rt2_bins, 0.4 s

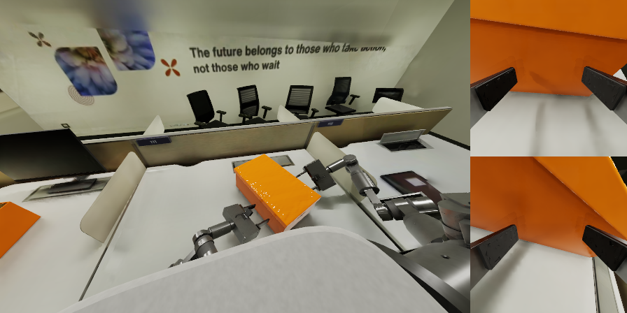R 438 -507 99, 2 88 -48, 80 28 54, 92. L 342 -211 97, 25 -89 -38, -94 -31 13, 93. Base. Head -14 40. Camera 58 -17 756, 74 -19 -65, -26 -96 -2

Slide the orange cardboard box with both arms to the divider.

0 119 123 110 141 110 127 4 108 121 110 124 133 127 1 128 128 127 128 128
